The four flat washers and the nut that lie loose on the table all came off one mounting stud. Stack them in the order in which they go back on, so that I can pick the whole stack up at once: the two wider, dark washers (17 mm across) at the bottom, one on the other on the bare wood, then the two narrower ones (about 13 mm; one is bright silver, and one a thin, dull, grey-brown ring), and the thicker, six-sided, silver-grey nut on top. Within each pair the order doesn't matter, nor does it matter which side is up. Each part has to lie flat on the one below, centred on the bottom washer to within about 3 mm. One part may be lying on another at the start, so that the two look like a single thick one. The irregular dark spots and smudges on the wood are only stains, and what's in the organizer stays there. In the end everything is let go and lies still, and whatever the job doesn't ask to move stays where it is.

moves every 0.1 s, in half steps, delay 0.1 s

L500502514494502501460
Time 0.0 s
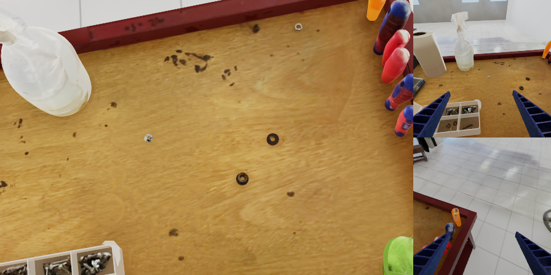C573 R569635339461557572587498549104e614633245 L458635252492524597600501508104e481577133

L500504529489504502460
L505504551482508502460
L507508565476510503460
L513506571475512505470
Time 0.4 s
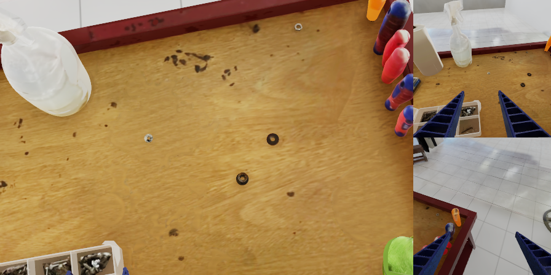C573 R569635339461557572587498549104e614633245 L458638259495536593600503504049e473577138

L516508570473514504487
L516506556482510502500
L520508554482510505500
L526520558474510502500
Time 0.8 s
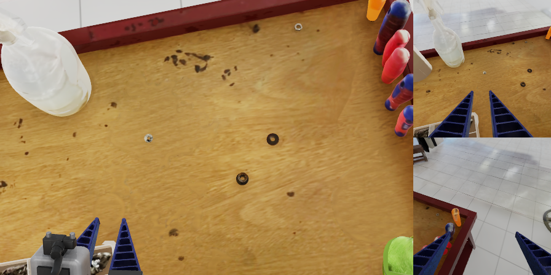C573 R569635339461557572587498549104e614633245 L460641271500552586600505496028e454577152

L524512551481510504500
L525516545481510504500
L535526549474510502500
L528518545481510504500
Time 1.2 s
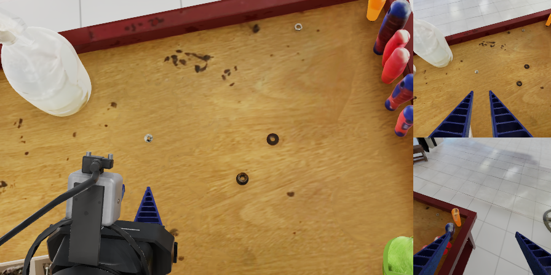C573 R569635339461557572587498549104e614633245 L466645281505566575599505489028e441576171

L532520538481510507500
L542532535475510505500
L542522535482510502500
L540526526481510504500
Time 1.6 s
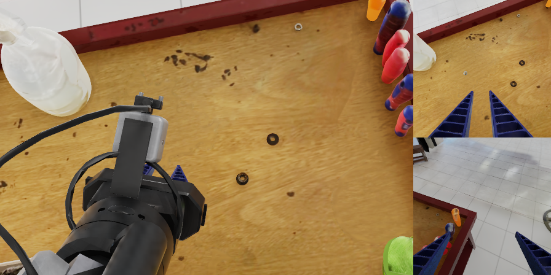C573 R569635339461557572587498549104e614633245 L474651288508578563598506480028e437583191

L550538519474510502500
L544528517480508501500
L539532509479508503500
L540538500478508505500
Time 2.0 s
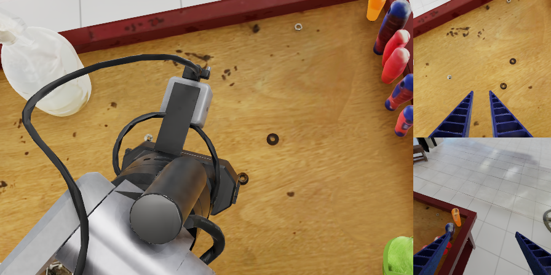C573 R569635339461557572587498549104e614633245 L483658291509587548596504473028e440592205

L532528502484506502500
L524524497487506501500
L522524493487506501500
L522522493487506501500
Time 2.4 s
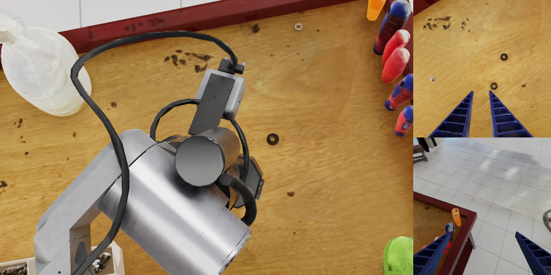C573 R569635339461557572587498549104e614633245 L489664291510592537595502468028e444597215

L511514498492502502500
L509510497494502501500
L511512495494502501500
L511512495494502501500
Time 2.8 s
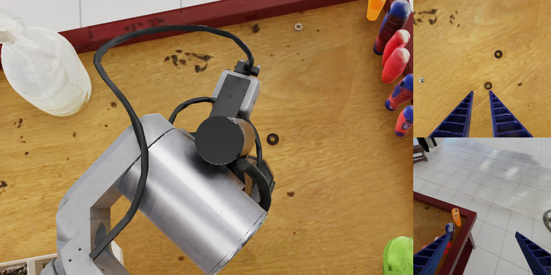C573 R569635339461557572587498549104e614633245 L491667290510594531594501466028e446599219

L508510496494502501500
L505508496
L506508494496502499500
L506508494496502499500
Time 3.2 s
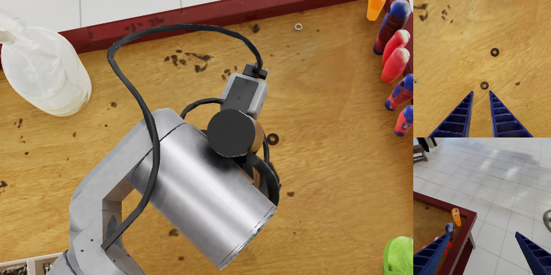C573 R569635339461557572587498549104e614633245 L493669289510595528594501465028e447600220

L507506497496502499500
L504504498
hold
hold
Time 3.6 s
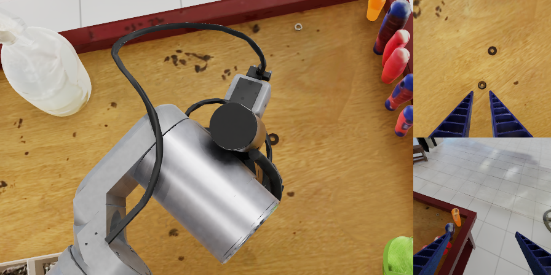C573 R569635339461557572587498549104e614633245 L494670288510596526593500464028e448600221

hold
L501512498
L502522497
L502518497
L501516498
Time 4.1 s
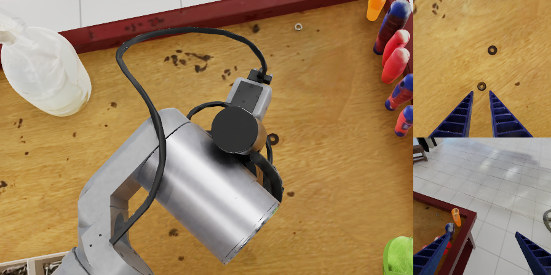C573 R569635339461557572587498549104e614633245 L494673288510596526593500464028e448601221

L500516500
L501518496
L501512498
L501510498
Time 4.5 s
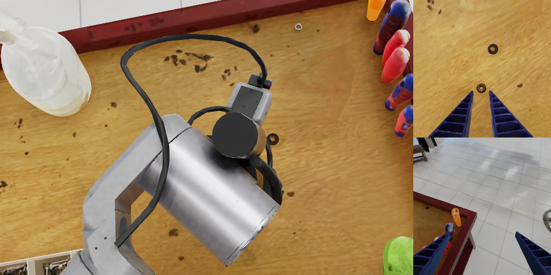C573 R569635339461557572587498549104e614633245 L494675288510596526593500464028e449602220

L500510500
L501508498
L500506500
L502506501
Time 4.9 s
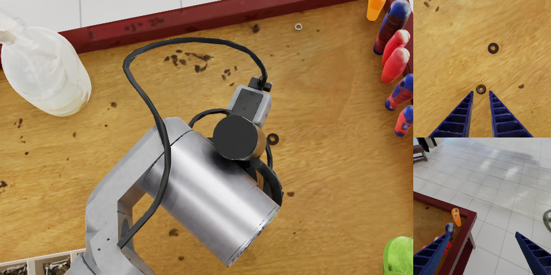C573 R569635339461557572587498549104e614633245 L494677287510596526593500464028e449603220

L500506500
L501506498
L500504500
L501506498
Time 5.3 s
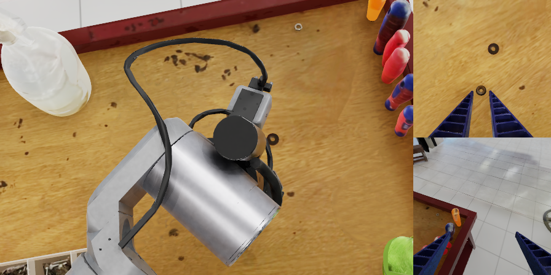C573 R569635339461557572587498549104e614633245 L494677288510596526593500464028e449603220

L501506498
L499506497
L499506497
L499506497
L499506497
L499506497
L499506497
L499506497
L499506497
L499506497
L499506497
L499506497
L499506497
L499506497499500502487
L499506497499500502487
L499500497500500500493
hold
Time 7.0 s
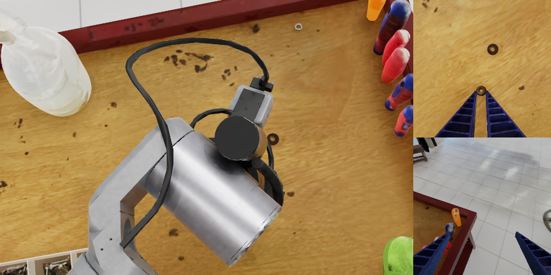C573 R569635339461557572587498549104e614633245 L494677288510596526593500464017e449603220

hold
hold
L499500497500498500494
L501500498500498500494
L500500500500500500494
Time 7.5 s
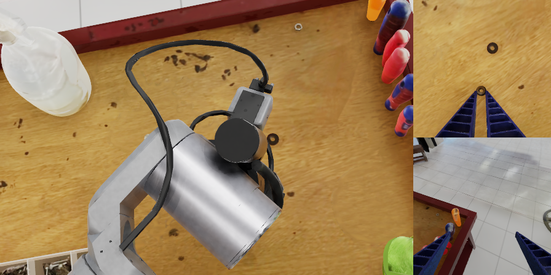C573 R569635339461557572587498549104e614633245 L494677287510596526593500464016e449603220

L499500502500500500504
hold
L500494500
L500486500
L504472505
L507462512
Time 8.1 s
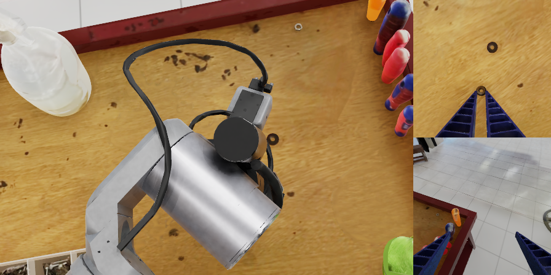C573 R569635339461557572587498549104e614633245 L494676287510596525593500464016e449603220

L505474511
L503492507
hold
hold
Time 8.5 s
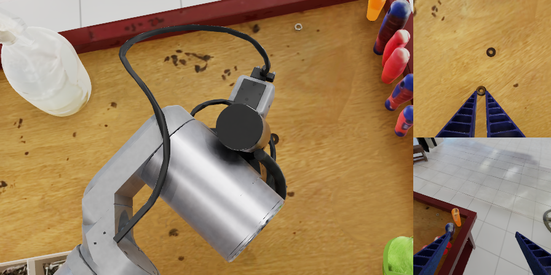C573 R569635339461557572587498549104e614633245 L495672289510596526593500464016e449602222

L513496513
L524494525
L528498533
L524504533
L520504528
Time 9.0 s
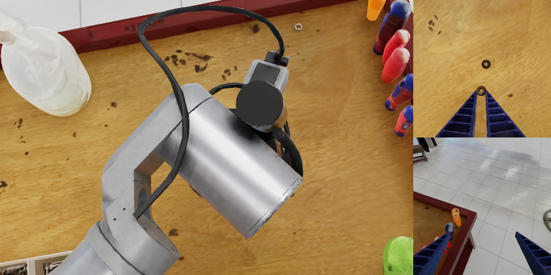C573 R569635339461557572587498549104e614633245 L499671294510596526593500464016e453603227

L512502518
L510506514
L510508514
L510506514
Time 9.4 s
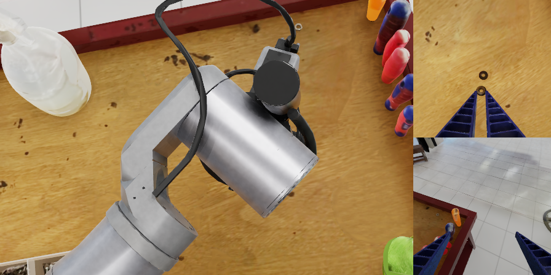C573 R569635339461557572587498549104e614633245 L502673297510596526593500464016e456604231

L508504513
L508506510
L504504508
L503504507
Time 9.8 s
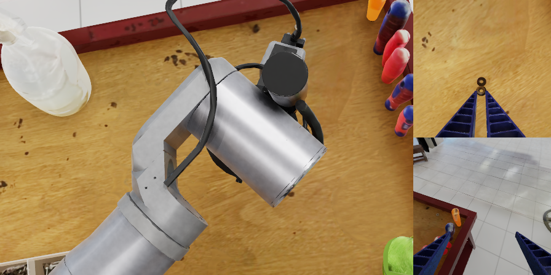C573 R569635339461557572587498549104e614633245 L503674299510596526593500464016e458605233

L503506507
L506508506
L504506505
hold
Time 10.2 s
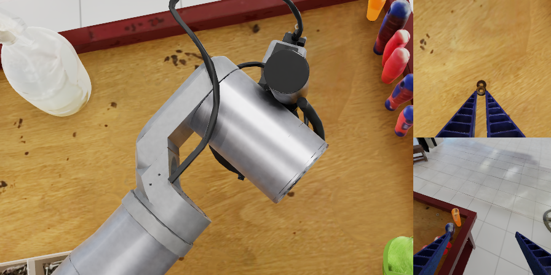C573 R569635339461557572587498549104e614633245 L504675300510596526593500464016e459605233

hold
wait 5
L501502503
L502506504
L502508504
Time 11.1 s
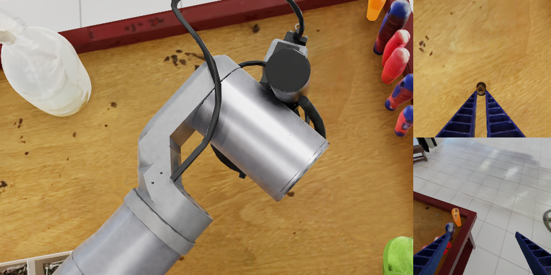C573 R569635339461557572587498549104e614633245 L504676301510596526593500464016e459606233

L502506504
hold
hold
hold
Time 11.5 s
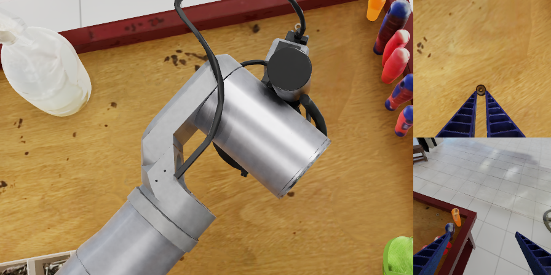C573 R569635339461557572587498549104e614633245 L505676301510596526593500464016e460606234

hold
L500502500500500500514
L500500500500500500511
L498500499500500500506
hold
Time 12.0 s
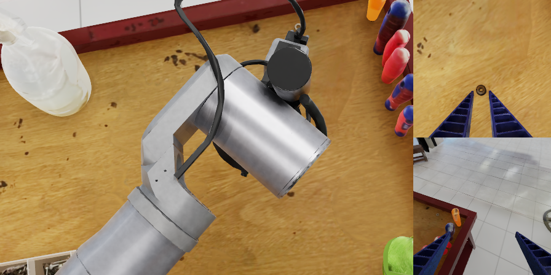C573 R569635339461557572587498549104e614633245 L505676301510596526593500464027e460606234

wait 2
L500492500
L498484499
L483480501
L467480502
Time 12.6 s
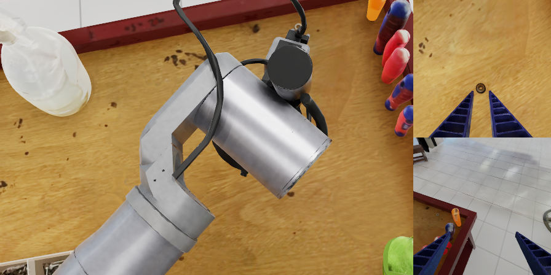C573 R569635339461557572587498549104e614633245 L504675301510596526593500464027e459605233

L447484504
L435488500
L448494499
L448498499
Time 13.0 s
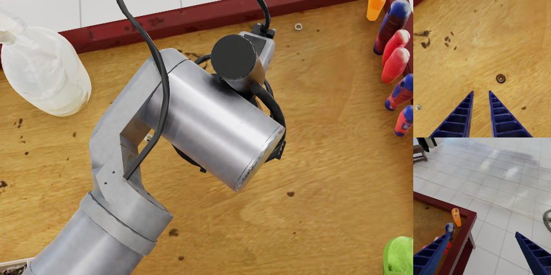C573 R569635339461557572587498549104e614633245 L494671301510596526593500464027e454602230

L438498500
L425498501
L430502501
L430506501
